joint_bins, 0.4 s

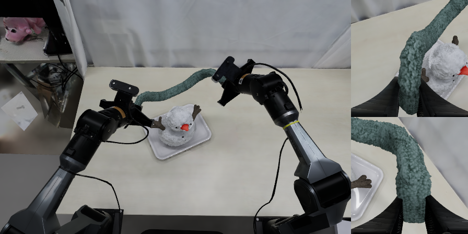R joints 24 99 -98 1 52 -36, 437 -107 318, 61 26 -75, 73 -56 40, 21. L joints -24 70 -69 2 51 -3, 317 179 323, 64 -21 -74, -36 -93 -4, 15. Camera -44 40 958, 47 2 -88, 4 -100 0

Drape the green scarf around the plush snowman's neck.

132 149 113 129 132 133 0 131 156 121 128 124 128 0
